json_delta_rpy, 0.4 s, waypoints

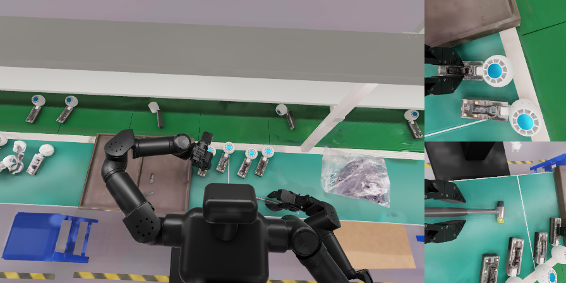R 173 -249 28, 13 48 -87, 97 -26 0, 37. L 341 86 37, 0 0 -100, -32 -95 0, 17. Camera -33 44 1276, 39 0 -92, 3 -100 1

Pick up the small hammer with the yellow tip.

{"right": {"position": {"x": 0.5, "y": -0.4, "z": -4.2}, "rotation": {"roll": 0.0, "pitch": -0.1, "yaw": 0.0}, "grip": 0.33}, "left": {"position": {"x": 0.7, "y": 0.0, "z": 0.2}, "rotation": {"roll": 0.0, "pitch": 0.1, "yaw": 0.7}, "grip": 0.03}}
